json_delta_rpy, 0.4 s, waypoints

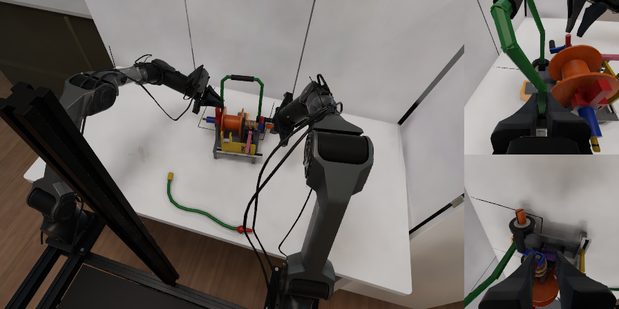R 430 -158 129, 23 40 -89, -94 -12 -31, 27. L 486 38 125, 12 -87 -48, -99 -13 -1, 10. Camera -159 -195 799, 55 16 -82, 29 -96 0

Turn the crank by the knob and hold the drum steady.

{"right": {"position": {"x": 31.0, "y": 5.2, "z": 1.4}, "rotation": {"roll": 1.6, "pitch": -1.3, "yaw": 0.6}, "grip": 0.32}, "left": {"position": {"x": -1.5, "y": -1.3, "z": -3.5}, "rotation": {"roll": 0.2, "pitch": 0.0, "yaw": -0.5}, "grip": 0.00}}
